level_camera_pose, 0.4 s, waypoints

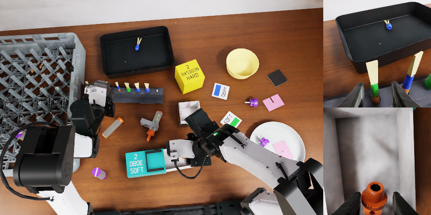R 73 882 173, -35 94 -1, -11 -3 99, 33. L -197 844 395, 23 33 92, 97 0 -24, 28. Camera 915, -1 93 36, 100 1 0
R518721293465594499489497599033 L451711349523533592597500476028

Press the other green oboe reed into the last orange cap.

R519723293468595498490499600034 L451714350520534592598500478028
